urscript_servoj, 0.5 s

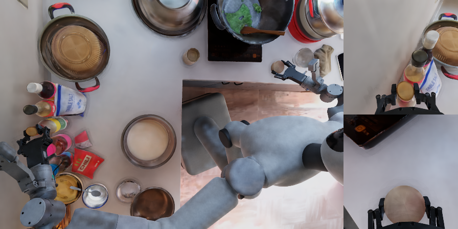R joints -62 25 37 -128 24 18 38, 264 -317 19, 71 37 -60, 46 -89 0, 68. L joints -70 102 70 -55 -67 32 -46, 342 774 236, 77 13 -63, 17 -99 1, 32. Camera 331 461 898, -12 -17 -98, -31 -93 20
servoj([-1.0866, 0.4410, 0.6417, -2.2255, 0.4144, 0.3068, 0.6669]) # right
rq_move(10) # right
servoj([-1.2177, 1.7754, 1.2243, -0.9637, -1.1613, 0.5552, -0.8103]) # left
rq_move(140) # left

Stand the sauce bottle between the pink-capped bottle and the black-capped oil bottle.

rq_move(155) # right
servoj([-1.2133, 1.7704, 1.2272, -0.9544, -1.1531, 0.5584, -0.8191]) # left
rq_move(95) # left
